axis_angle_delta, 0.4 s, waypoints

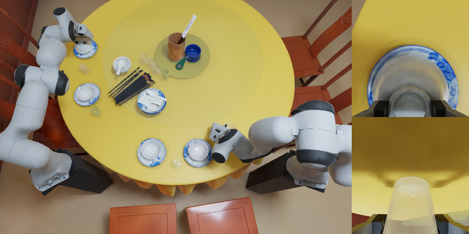R 216 -300 47, 74 -38 -56, 46 89 0, 49. L 807 656 87, 11 0 -99, -1 -100 0, 43. Camera -225 -5 1264, 39 2 -92, 1 -100 -1

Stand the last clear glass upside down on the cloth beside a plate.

right position: 0.0 0.1 1.2; rotation: 0.46 0.89 0.01 6.0; gripper: 4.0
left position: -0.1 -0.1 0.1; rotation: -0.19 0.37 -0.91 0.5; gripper: 3.0
